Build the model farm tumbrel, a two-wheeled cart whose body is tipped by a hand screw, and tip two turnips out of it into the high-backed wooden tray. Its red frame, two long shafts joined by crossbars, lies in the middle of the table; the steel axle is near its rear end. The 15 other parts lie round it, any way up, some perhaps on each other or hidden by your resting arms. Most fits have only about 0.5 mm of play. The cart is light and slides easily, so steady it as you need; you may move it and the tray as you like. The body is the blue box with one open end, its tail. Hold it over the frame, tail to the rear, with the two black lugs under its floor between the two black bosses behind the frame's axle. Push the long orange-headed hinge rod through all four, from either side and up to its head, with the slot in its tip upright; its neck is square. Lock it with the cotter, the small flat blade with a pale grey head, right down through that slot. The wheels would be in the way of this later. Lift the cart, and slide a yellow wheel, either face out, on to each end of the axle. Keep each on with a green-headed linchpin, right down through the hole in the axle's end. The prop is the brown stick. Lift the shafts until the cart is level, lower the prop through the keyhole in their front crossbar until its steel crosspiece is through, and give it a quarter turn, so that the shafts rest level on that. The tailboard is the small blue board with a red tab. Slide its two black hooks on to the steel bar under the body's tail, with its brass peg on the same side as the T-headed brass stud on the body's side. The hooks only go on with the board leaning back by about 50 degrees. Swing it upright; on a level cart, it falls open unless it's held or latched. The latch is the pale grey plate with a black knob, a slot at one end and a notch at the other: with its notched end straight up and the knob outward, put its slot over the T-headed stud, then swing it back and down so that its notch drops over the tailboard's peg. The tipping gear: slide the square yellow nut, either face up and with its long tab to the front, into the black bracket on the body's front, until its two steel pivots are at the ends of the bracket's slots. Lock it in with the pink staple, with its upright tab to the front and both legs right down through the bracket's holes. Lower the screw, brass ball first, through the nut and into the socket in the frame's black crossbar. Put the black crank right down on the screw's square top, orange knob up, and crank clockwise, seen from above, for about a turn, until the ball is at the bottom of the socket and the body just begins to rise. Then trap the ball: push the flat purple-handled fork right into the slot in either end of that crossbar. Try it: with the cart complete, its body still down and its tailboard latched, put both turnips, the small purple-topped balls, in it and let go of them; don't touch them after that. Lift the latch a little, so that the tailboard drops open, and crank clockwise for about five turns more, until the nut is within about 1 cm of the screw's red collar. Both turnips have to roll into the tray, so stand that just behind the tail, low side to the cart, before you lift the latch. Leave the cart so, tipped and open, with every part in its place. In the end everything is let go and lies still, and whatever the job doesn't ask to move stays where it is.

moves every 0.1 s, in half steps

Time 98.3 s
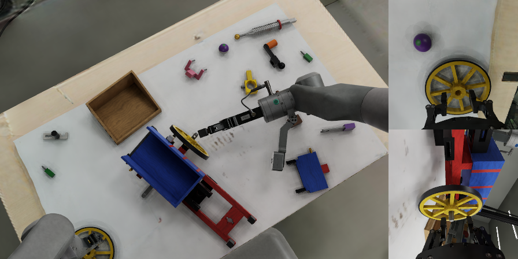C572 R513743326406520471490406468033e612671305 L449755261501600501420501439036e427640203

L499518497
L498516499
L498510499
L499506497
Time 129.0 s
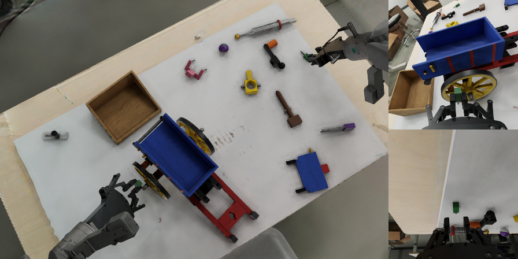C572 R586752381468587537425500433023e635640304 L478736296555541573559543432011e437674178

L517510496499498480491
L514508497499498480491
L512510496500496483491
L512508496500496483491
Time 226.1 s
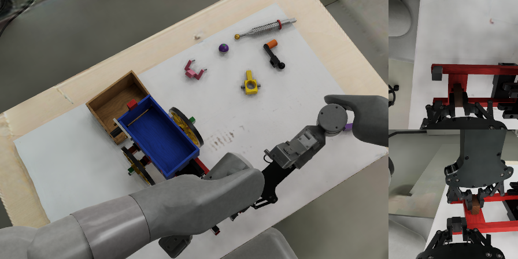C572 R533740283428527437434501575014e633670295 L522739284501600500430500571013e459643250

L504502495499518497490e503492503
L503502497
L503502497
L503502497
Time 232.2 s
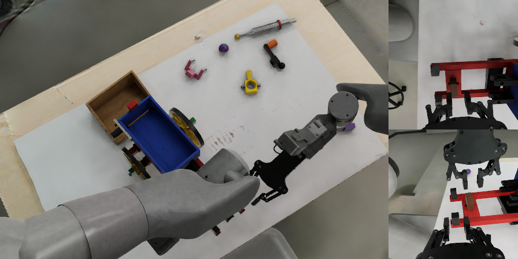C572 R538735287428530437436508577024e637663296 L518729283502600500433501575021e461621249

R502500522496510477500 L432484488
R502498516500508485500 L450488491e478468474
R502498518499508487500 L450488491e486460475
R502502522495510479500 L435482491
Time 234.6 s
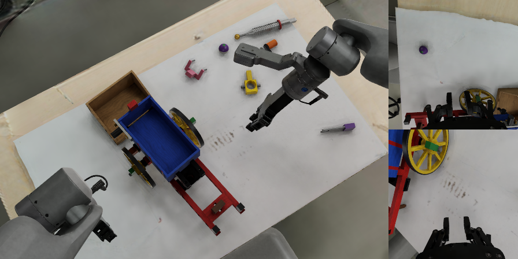C572 R542741332453586479538541583024e633656302 L463715273502600500433501574021e437608213

R501504556501530481500
R501506556503530482500
R500508554503532482500
R501508552504530484500
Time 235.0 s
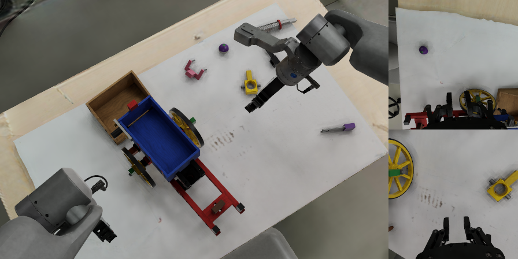C572 R543742344463592491562532572024e629659303 L463716273502600500433501574021e436609213

R500508549504530484500 Le493512497
R502510550504532484500 Le493512497
R500512548506532485500e474492518
R502512548508534486500e473486519
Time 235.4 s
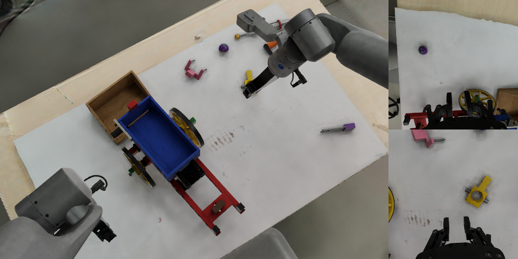C572 R544745354473596502581522555024e623661306 L463716273502600500433501574021e436610212

R504508549510532487500
R502510544509532488500
R502514539509532488500
R499512534508528490500
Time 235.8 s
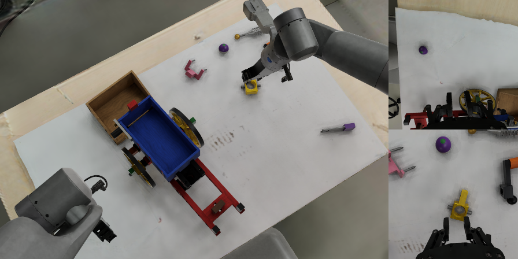C572 R545748363484598514593511535024e618662308 L463716273502600500433501574021e436610212

R496508520505518493500
R498508516504518495500
R500508517506518496500
R500508515506516496500
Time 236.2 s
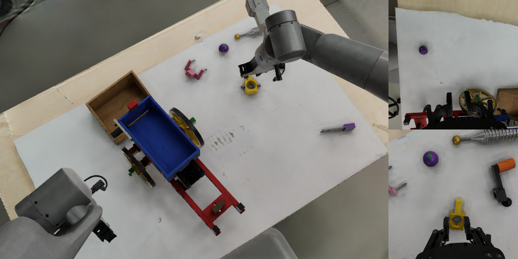C572 R545749367490598520597506522024e614664308 L463716273502600500433501574021e436610212

R500508511503514497500
R500504506503508499500
R500504506503508497500e491518494
R501506509505512498500e490520494
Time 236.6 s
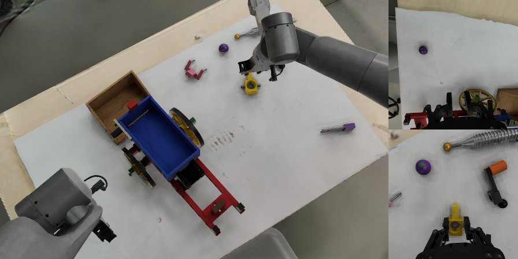C572 R545750369493597523599503515024e612666308 L463716273502600500433501574021e436610212

R495510507504514500500
R502506507503510497500
hold
hold
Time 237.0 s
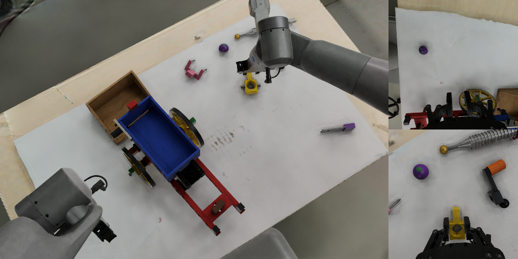C572 R545752370496597525600502510024e611668307 L463716273502600500433501574021e436610212

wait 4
R500510500
R498520499
R499526497
R500528500
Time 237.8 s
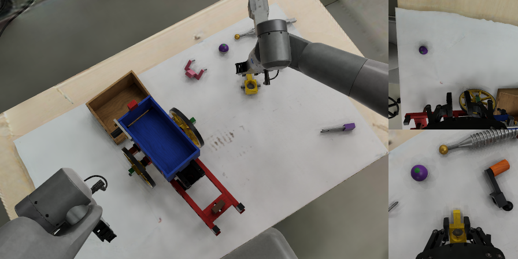C572 R545755370496597526600502510024e610669307 L463716273502600500433501574021e436610212

R501526503499500497494
R502524501499500497494
R498518499500500500495
R500514500
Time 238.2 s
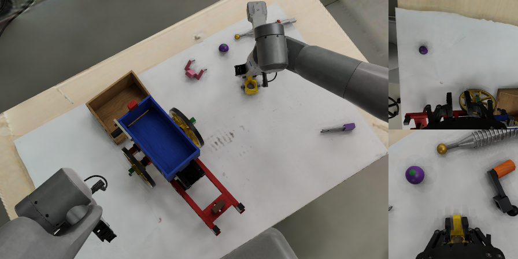C572 R545759371496597526600501509019e608670307 L463716273502600500433501574021e436610212

R500510500
R501506498
R501504498498500499481
R501502498498500499481
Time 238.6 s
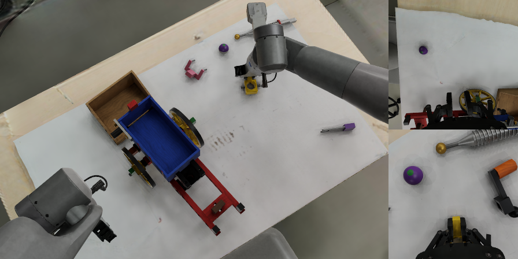C572 R545760371497597525600501509012e607670307 L463716273502600500433501574021e436610212

R500502500500500500489
R500502500500498500489
R501500498500498500489
R501494498
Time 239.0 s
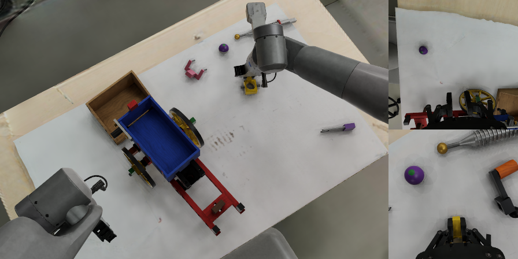C572 R544760371496597525600501510012e607670307 L463716273502600500433501574021e436610212

R501490498
R502480501
R501470503
R500462504
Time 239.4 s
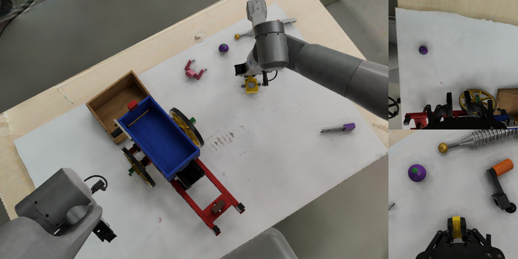C572 R545756370497597525600501510012e608669307 L463716273502600500433501574021e436610212

R500458504
R500472504
R501490503
hold
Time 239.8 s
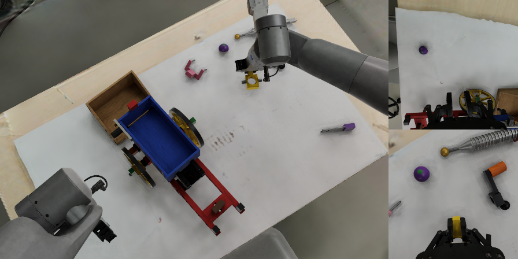C572 R544752371496597525600501510012e610668308 L463716273502600500433501574021e435610212

hold
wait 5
R498480493501500503490 L513502499504502495506
R497462486500498504490 L529506498508502490506
R496448477503492508490 L549510496510502487505
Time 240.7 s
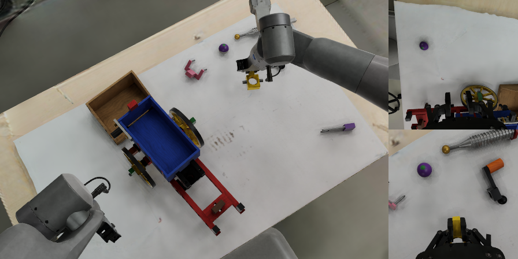C572 R544746368494597525599503511012e613666307 L467716273506600504433501575026e434612210

R494440467506490511490 L562512495512502485500
R496454473505492509490 L552510493509502488500
R495458468505488509490 L553510491508502490500
R494452457506482511490 L562510495511500489500
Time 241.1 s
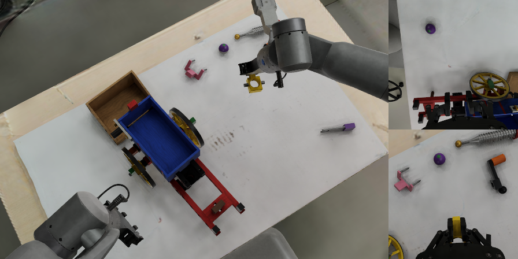C572 R543736361485595528597510520012e623662305 L478718273514598512434500575027e432617208

R494450455508482512490 L568512491509502488500
R495454453509480510490 L568514491509502488500
R495458448509476510490 L573514490510502487500
R495464453508478507490 L566514490507502488500e501512513
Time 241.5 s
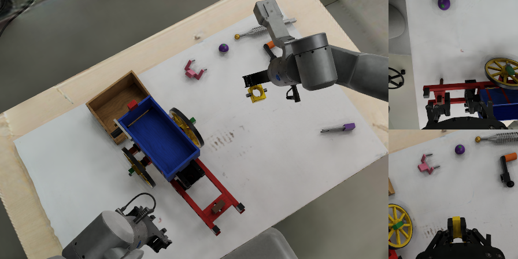C572 R541727351473591531592515535012e633657301 L492721272522596518434501575027e430623208

R495470453507478505490 L566516492506502490500e503514519
R492470450507476505490 L568520492510502491500
R494474455507478503490e524492484 L566518490509504488500
R494478457506478500490e519496486 L565522489507504488500
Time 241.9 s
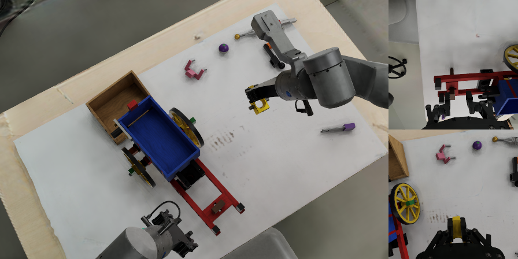C572 R540721342466589530585515551012e639654298 L504725271529592525434500575027e431627212

R489480451507476498490 L567528494510502487500
R492482456507478498490 L564528491509502488500
R488482450506474496490 L555532492509502488500
R487480441507468494490 L553538495510502487500
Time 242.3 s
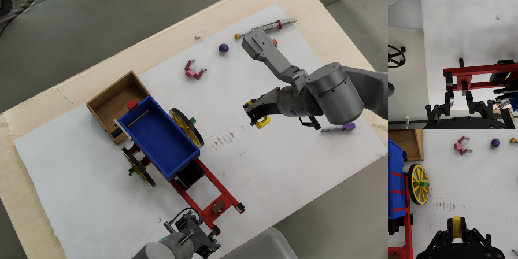C572 R538717331462588528574510567012e641652296 L516730271537587532435499576027e431635216

R487482447505470493490 L533526494503502493500
R489488457505476493490 L511510494
R491494479519450486490
R495498491532422478490
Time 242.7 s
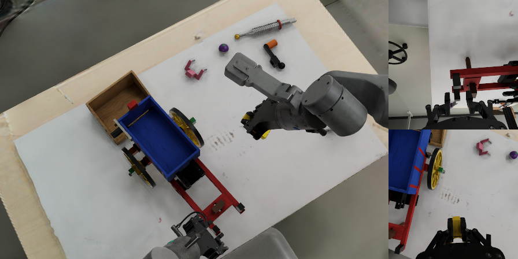C572 R536715325462589525548496588012e641652297 L519733270539586532435501576027e432638218

R499498497535418477490
R500500496533416477490
R503500497539406472490
R509502499546396466490e499444514
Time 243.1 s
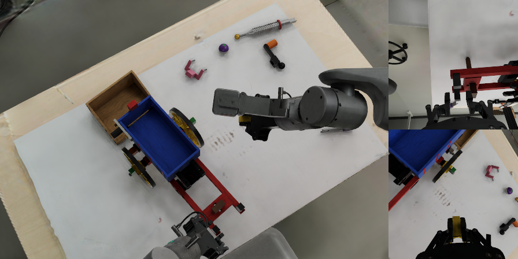C572 R534715324459588525502473596012e640648298 L519733270539586532436500576027e432638218

R513502499552384462490e497446512
R517504500556376458490e499452508
R523508501560370453490e500462504
R529510503560372451490e501474503
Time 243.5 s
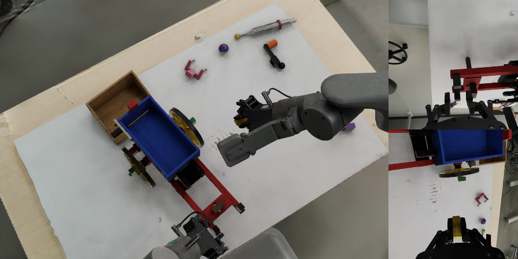C572 R533714323457587524439453564012e640642300 L519733270539586532436500576027e432638218

R528510505557380454490
R520506508550396462490
R503496493525440480490
R491492475508470490490
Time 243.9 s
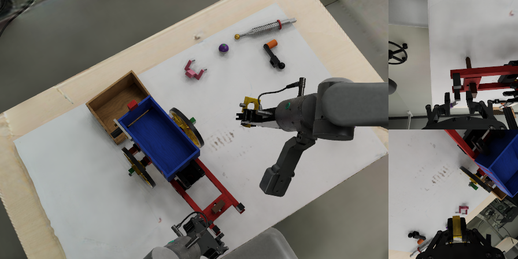C572 R536715323463590524408461502012e639640301 L519733270539586532436500576027e432638218

R482492458503472488490
R481496451500468485490
R477498450498468482490
R478500453498470482490
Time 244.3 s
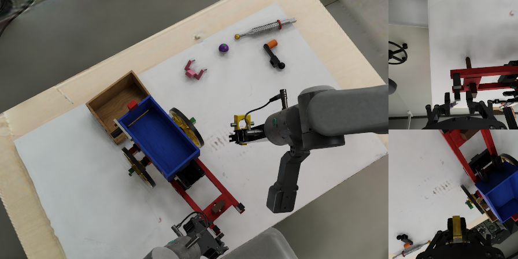C572 R533714312469594515406472482012e632640305 L519733270539586532436500576027e432638218

R477502454497470481490
R479506455495470481490
R476510458493470480490
R477514461491472479490
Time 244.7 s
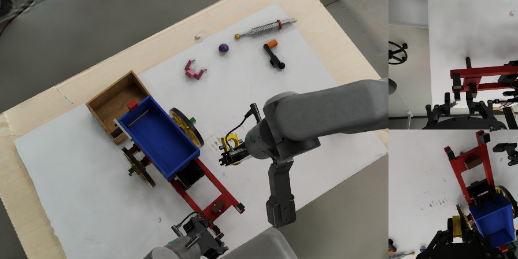C572 R529716303482598505409485463012e619639312 L519733270539586532436500576027e432638218

R476516463489472478490e420474528
R478518463489474478490e415466524
R478522470489476478490
R477528467487476478490
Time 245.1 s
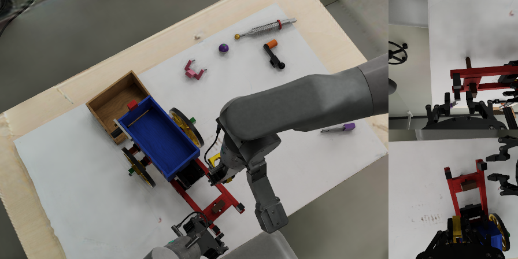C572 R524721294498600493415494447012e602636316 L519733270539586532436500576027e432638218

R478536470487478480490
R480538475488484482490e416482501
R484532481489488485490e423472498
R490514498497492490490
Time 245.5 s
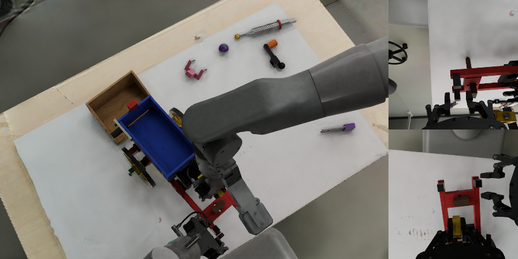C572 R521727289511598484421499438012e587634317 L519733270539586532436500576027e432638218

R492514499498496495490
R493518495498496495490
R494520493498498495490e462474493
R494516493497498497490e461462491
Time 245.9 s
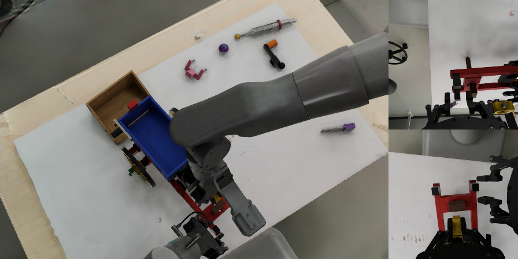C572 R520731287514597481422499437012e581633316 L519733270539586532436500576027e432638218

R496510505
R497510501501498496490
R496510499500496496490e471482493
R495512496e468476489
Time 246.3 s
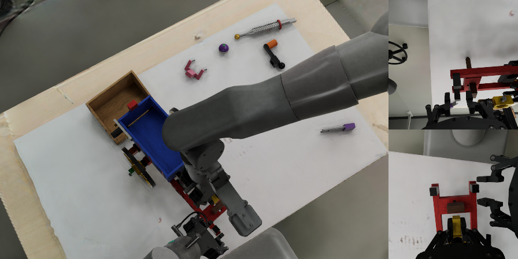C572 R519733287516597481424500436012e576629315 L519733270539586532436500576027e432638218

R497508503
hold
hold
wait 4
L501510503
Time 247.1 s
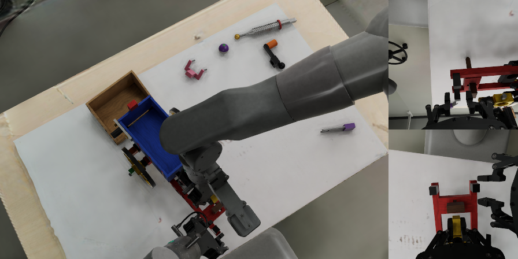C572 R519734287517597482424501435012e574628314 L519733270539586532436500577027e432638218

L502518505
L505524504
L506524502
L504516501
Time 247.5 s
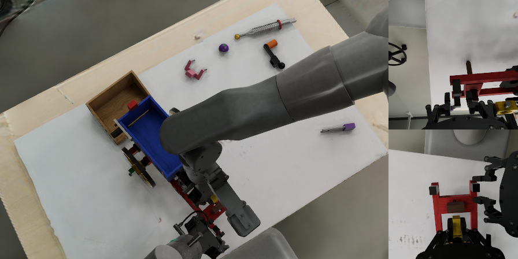C572 R519734287517597482424501435012e574628314 L520737271539586532436500577027e433640220

L504514501501500498494
L505514504501500498494
L504516500498498499495
L503508499
